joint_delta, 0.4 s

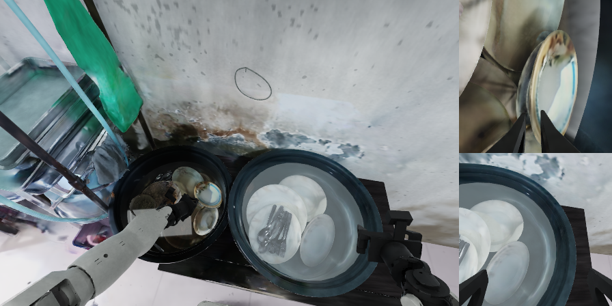R joints 35 -42 5 132 -43 -34 -36, 391 -305 1099, 78 -10 -62, 1 -99 17, 89. L joints 7 37 -42 -66 114 9 -3, 529 274 776, 64 -34 -69, 51 -48 71, 14. Torso joints -62. Base. Head 8 55. Camera 151 67 1722, 57 8 -82, 14 -99 0

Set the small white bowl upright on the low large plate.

L469541527429518510468501 B500500500
